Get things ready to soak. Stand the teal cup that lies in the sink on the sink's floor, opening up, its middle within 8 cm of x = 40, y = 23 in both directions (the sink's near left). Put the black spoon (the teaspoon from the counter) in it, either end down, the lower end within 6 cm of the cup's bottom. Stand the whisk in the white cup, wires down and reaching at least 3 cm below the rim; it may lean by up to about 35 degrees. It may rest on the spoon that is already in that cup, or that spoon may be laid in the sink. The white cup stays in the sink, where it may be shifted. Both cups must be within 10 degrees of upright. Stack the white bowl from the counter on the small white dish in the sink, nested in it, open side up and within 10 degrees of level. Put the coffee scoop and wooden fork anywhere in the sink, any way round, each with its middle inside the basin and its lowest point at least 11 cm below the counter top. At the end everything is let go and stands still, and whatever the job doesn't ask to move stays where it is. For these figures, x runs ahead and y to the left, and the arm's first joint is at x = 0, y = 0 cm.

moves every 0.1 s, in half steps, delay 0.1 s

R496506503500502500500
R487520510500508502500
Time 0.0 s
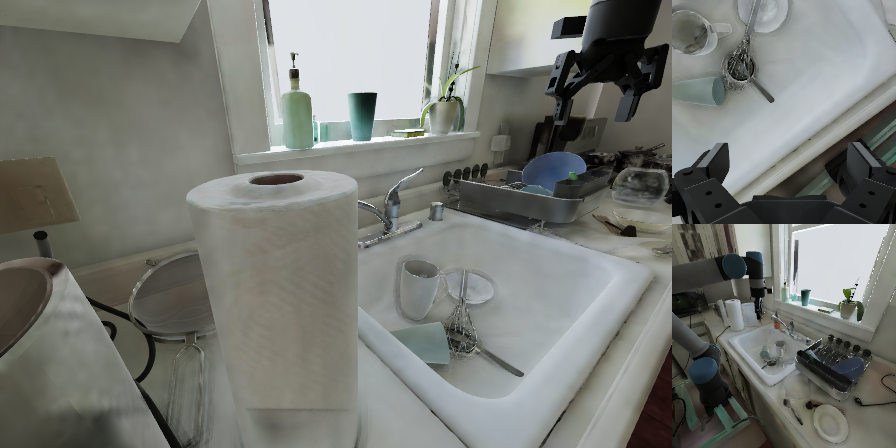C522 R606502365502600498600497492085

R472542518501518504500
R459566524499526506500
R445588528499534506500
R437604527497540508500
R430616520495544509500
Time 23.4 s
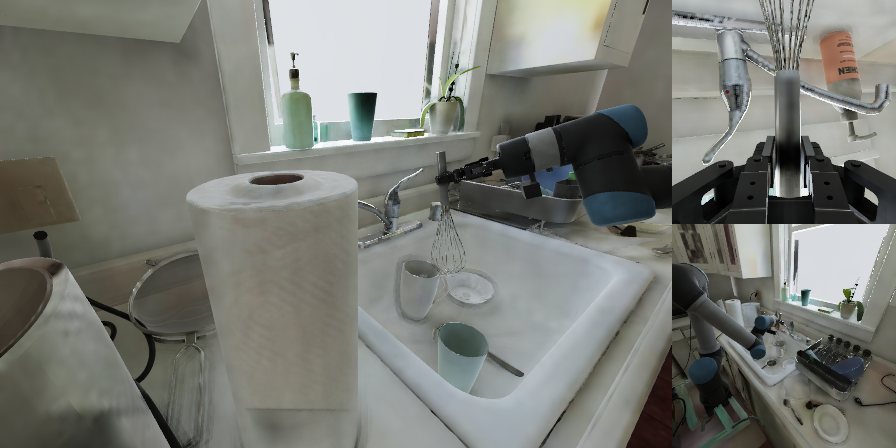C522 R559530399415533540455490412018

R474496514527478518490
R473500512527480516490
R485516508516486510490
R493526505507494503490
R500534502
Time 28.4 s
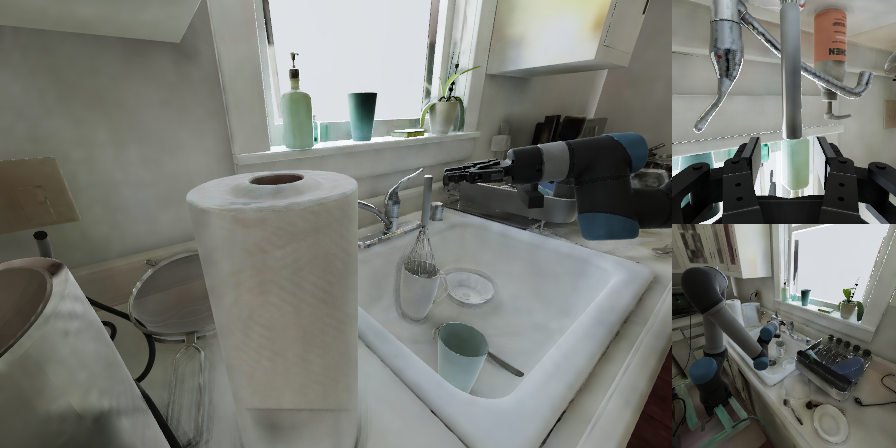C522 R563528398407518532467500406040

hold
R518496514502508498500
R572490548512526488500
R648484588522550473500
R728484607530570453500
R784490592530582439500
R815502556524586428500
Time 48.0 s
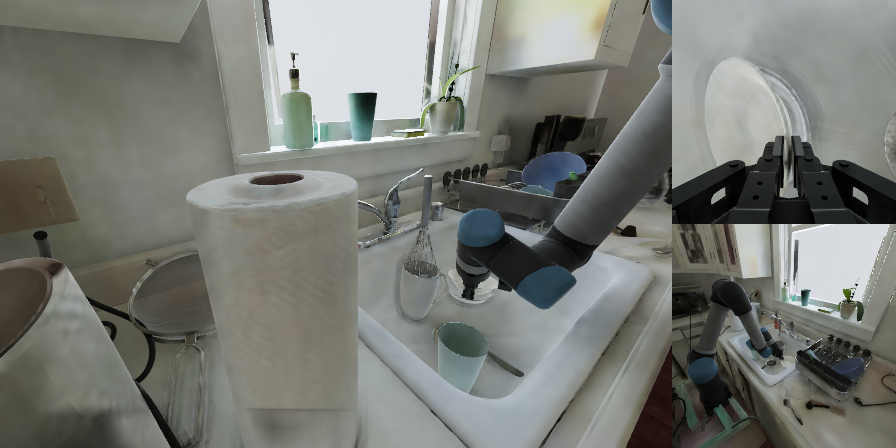C522 R589608401529582550459558429006

R495530509
R499524504
R498516502
R500514500
R500512500
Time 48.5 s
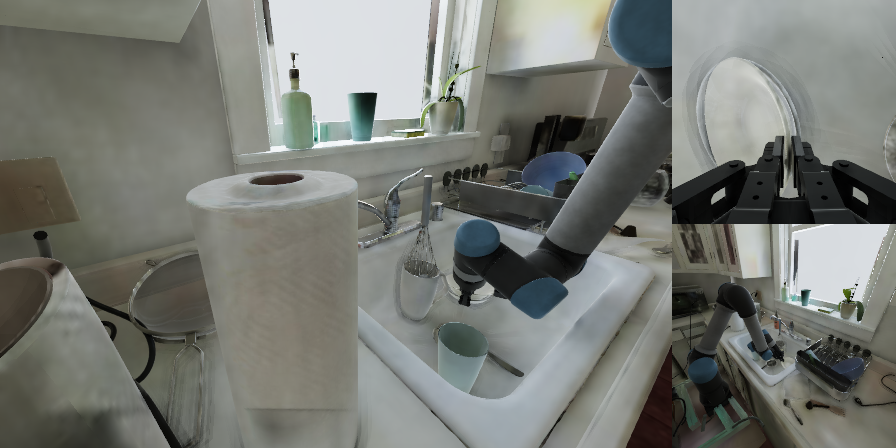C522 R589612402529582550460558429006

R502510500500500500514
R500506500500500500512
R500504500498500500512
hold
hold
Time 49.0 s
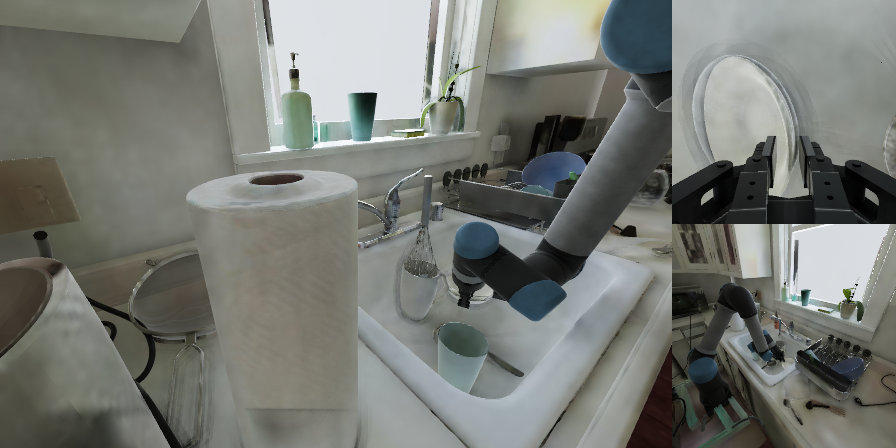C522 R589613402528582550460557429018

hold
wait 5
R499490492
R494480487
R491472483
R490474485
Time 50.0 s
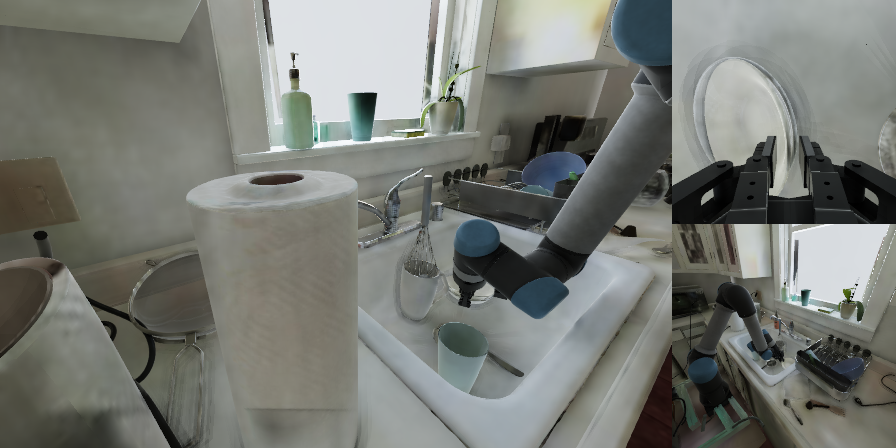C522 R588611400529582549460557428018

R495484491502500500482
R497492496502500500482
R500498500502500500484
hold
hold
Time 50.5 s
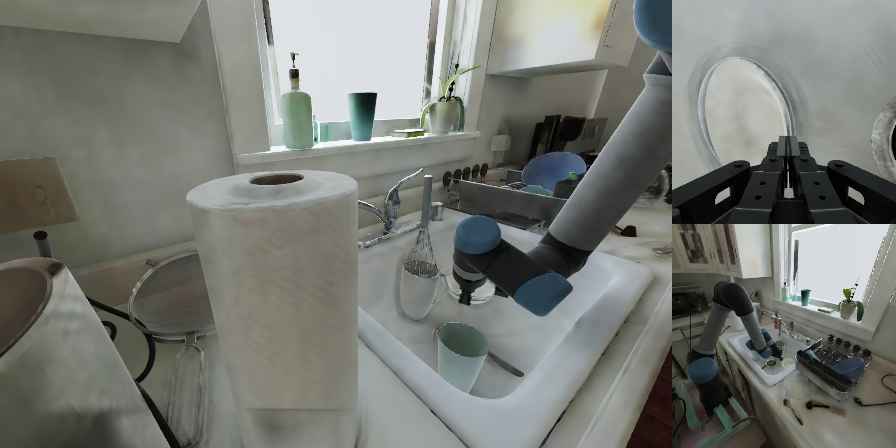C522 R587609399529582550460558429001

hold
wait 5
R503506504
R505512507
R505516509
R503512508
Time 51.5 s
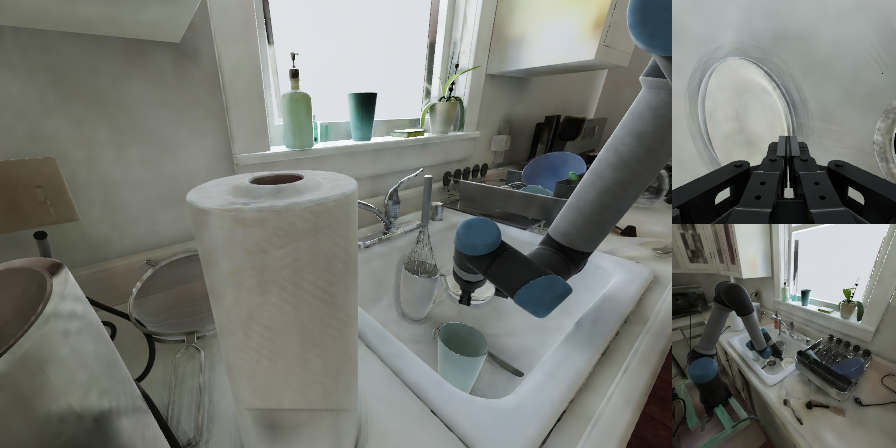C522 R588610400529581550460558429001

R503510506
R503510506
R500498500
R497484494
R494474489
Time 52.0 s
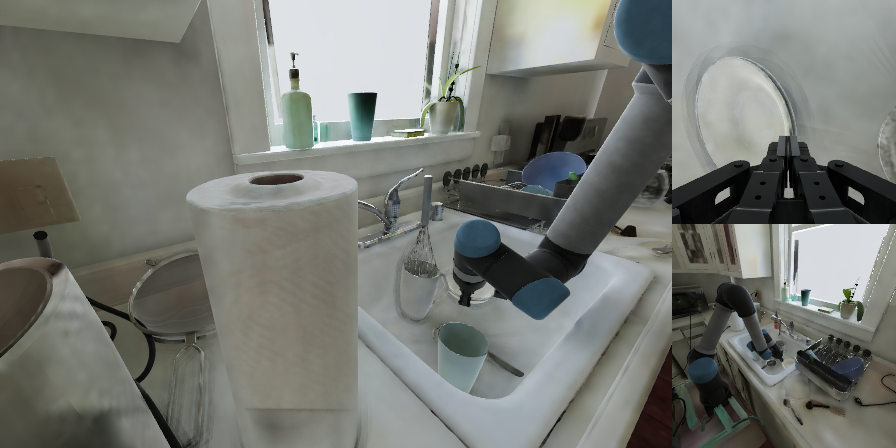C522 R588610400529581551460558429001

R497484492
R495482493498500500540
R497480490498500500540
R494470489498500500540
R496472486498500500531
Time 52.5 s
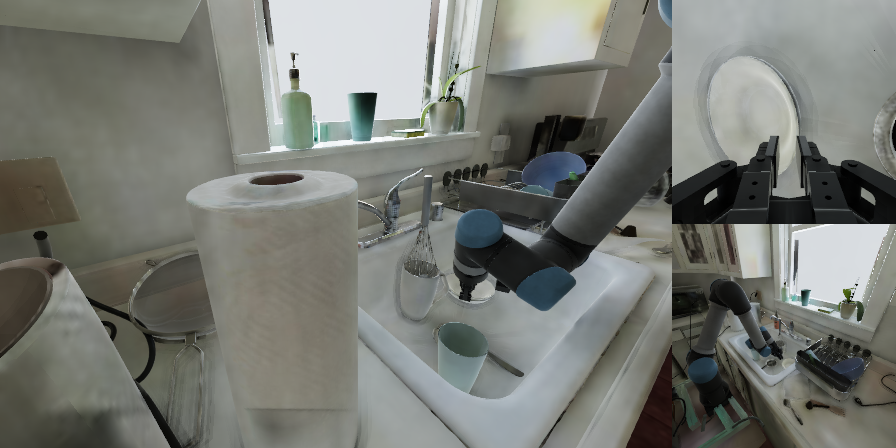C522 R587604398528582550460558429026

R495476491500500500520
R497488492500500500509
R499498496
hold
hold
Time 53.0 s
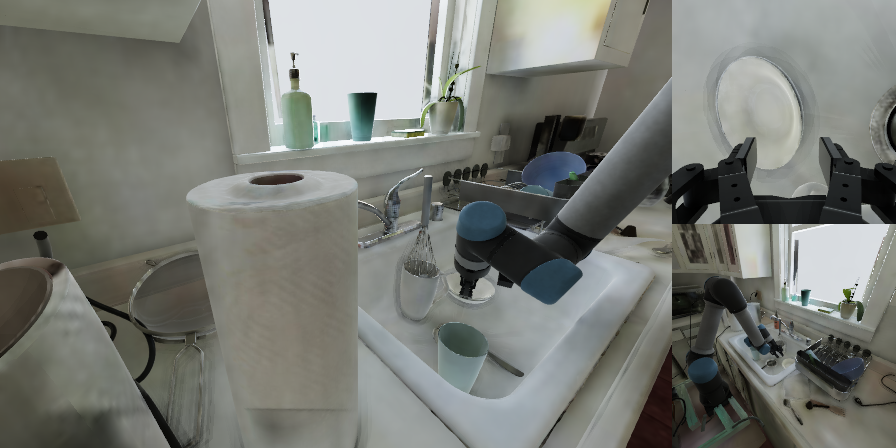C522 R586601397528582550460558429046

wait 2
R509494505498500498500
R533472517494504501500
R572442534488508502500
R609414543485512506500
R641394538481514509500
R661382523481514511500
